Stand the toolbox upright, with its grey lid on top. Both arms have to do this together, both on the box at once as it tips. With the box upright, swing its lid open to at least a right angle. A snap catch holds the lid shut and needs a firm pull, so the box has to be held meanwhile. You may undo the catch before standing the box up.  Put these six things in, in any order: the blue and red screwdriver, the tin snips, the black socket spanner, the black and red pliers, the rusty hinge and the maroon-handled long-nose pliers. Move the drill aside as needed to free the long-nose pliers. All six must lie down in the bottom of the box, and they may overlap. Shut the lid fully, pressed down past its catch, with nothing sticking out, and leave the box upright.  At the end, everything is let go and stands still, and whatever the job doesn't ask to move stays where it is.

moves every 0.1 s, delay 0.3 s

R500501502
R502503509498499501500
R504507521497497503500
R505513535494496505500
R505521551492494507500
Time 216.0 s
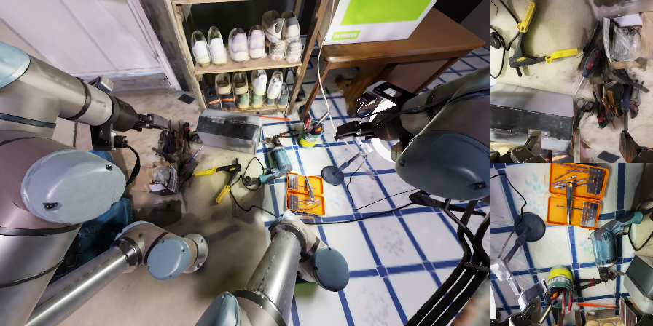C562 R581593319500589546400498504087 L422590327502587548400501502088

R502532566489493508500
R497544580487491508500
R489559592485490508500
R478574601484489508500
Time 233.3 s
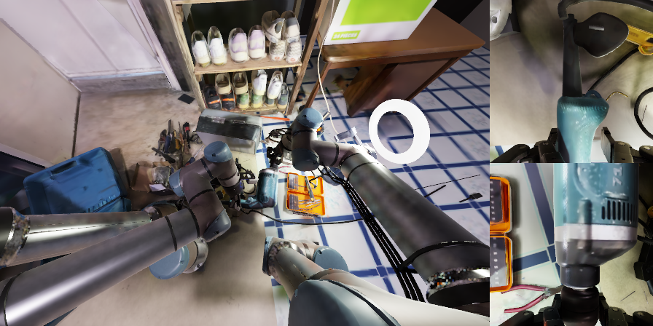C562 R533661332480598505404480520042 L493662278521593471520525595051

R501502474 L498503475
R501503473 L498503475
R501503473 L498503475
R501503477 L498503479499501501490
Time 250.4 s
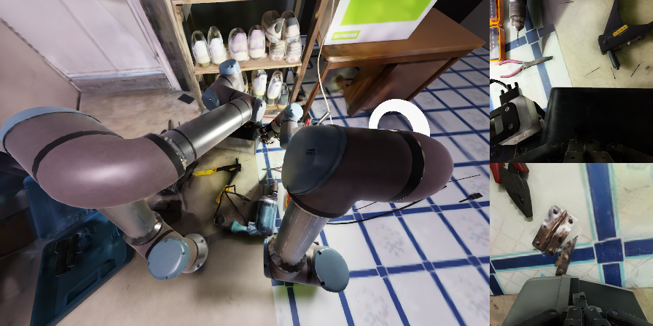C562 R518680384460589521487517402000 L502648377524597495406524522000

R501500499 L499504498
R501500499 L499505498
L499505498
L498506497
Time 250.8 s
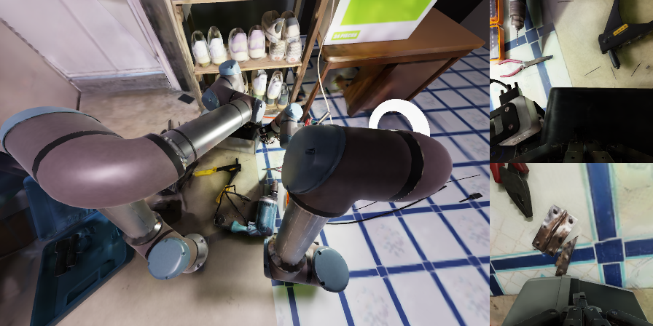C562 R518680384460589521487517402000 L502648377524597495406525522000

L498507497
L498507497
L498506497
L498506497
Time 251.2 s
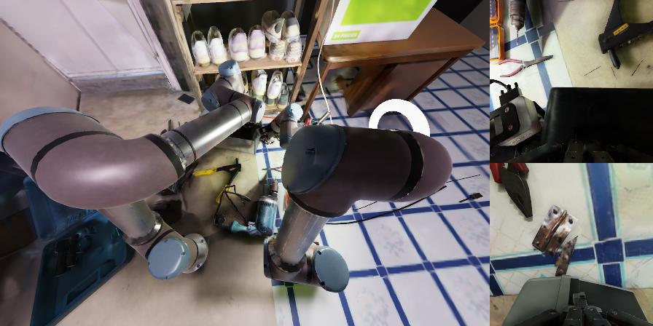C562 R518680384460589520487517402000 L502648377524597495406525522000

L498506497
L498506497
L498506497
L498506497
L498506497
L498506497
L498506497
L498506497
L498506497
L498506497
L498506497
R500500501 L498506497
L498506497
R500500502 L498506497
R500500503 L498506497
R501501503 L498506497
R501501503 L498506497
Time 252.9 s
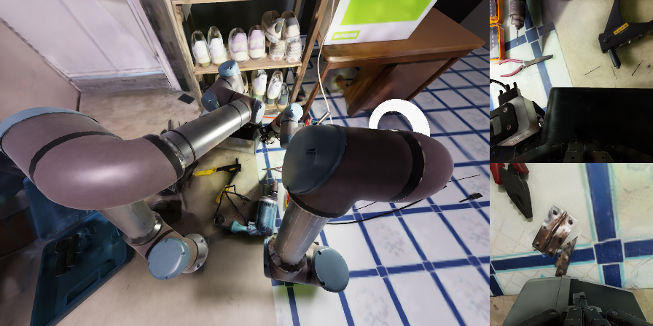C562 R518680384460589521487517402000 L502648377525597496406525522000

R501501503 L498506497
R501501503 L498506497
R501501503 L498506497
R501501503 L498506497
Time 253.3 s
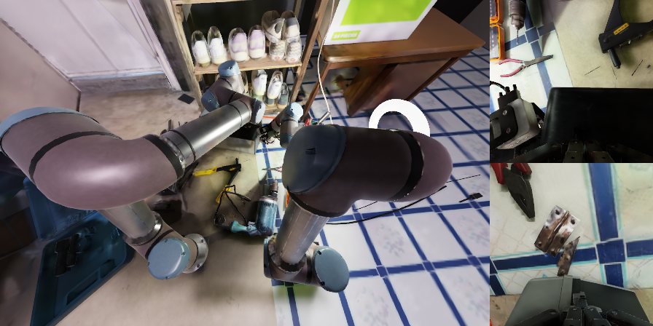C562 R518680384460589521487517402000 L502648377525597496406525522000

R501501504 L498506497
R501500504 L498506497
R501500505 L498506497
R501500505 L498506497
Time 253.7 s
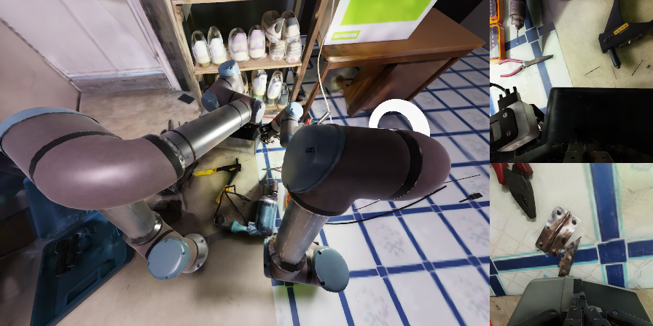C562 R519680385460589520487517402000 L502648377525597496406525522000

R501500505 L498506497
R501500505 L498506497
R501500504 L498506497
R501500504 L498506497
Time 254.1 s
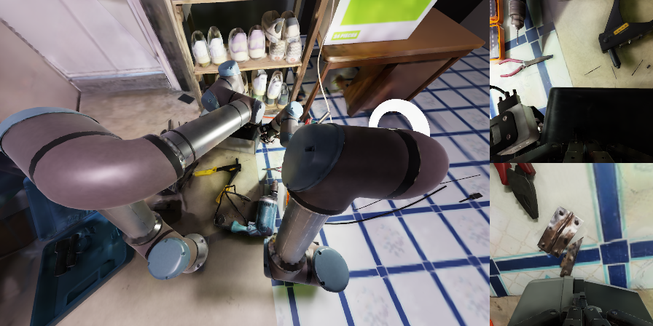C562 R519680386460589520487517402000 L502648377525597496406525522000

R501501503 L498506497
R501501503 L498506497
R501501502 L498506498
R500501502 L498506498
